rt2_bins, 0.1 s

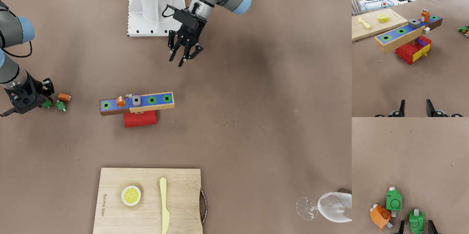R 440 -417 28, -8 1 -100, 51 -86 -5, 41. L 317 64 88, 54 -42 -73, -61 -79 0, 38. Camera 848 10 803, -39 5 -92, 5 100 4

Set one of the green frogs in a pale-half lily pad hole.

0 128 128 127 128 128 128 136 128 128 128 128 128 128 146
